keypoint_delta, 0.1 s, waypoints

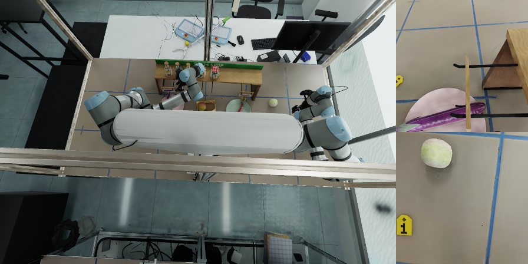R 788 1314 558, -4 100 -5, 100 4 6, 88. L -189 1299 779, -64 77 -2, 6 8 100, 62. Camera 1540, -1 96 29, 100 1 0

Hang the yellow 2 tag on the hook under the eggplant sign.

L501497502499500503499500494
